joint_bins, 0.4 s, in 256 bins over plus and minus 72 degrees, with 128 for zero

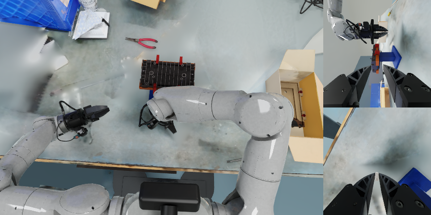R joints 28 -84 -41 -102 53 29 45, 335 12 104, -1 -1 -100, 80 60 -1, 10. L joints 56 -7 -13 -83 59 -42 67, 364 268 161, 40 -92 0, 0 0 -100, 40. Camera 99 18 1038, 31 2 -95, 5 -100 0

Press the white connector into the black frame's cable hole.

143 134 131 147 125 115 159 0 128 128 128 128 128 128 128 114
